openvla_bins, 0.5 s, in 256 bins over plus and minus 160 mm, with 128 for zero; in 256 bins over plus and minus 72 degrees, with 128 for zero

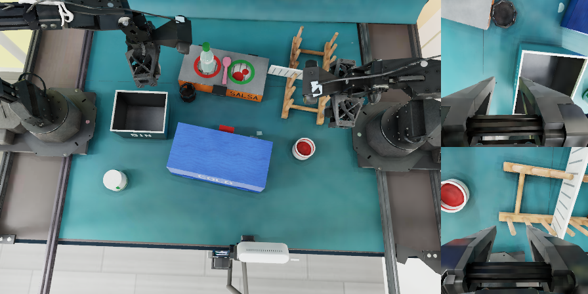R 263 -111 757, -15 10 98, 6 -99 11, 38. L -165 -188 760, 10 30 95, 8 95 -31, 29. Camera 836, 1 -26 -96

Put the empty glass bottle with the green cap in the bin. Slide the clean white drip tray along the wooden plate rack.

139 81 137 138 132 137 143 186 83 103 133 131 102 219
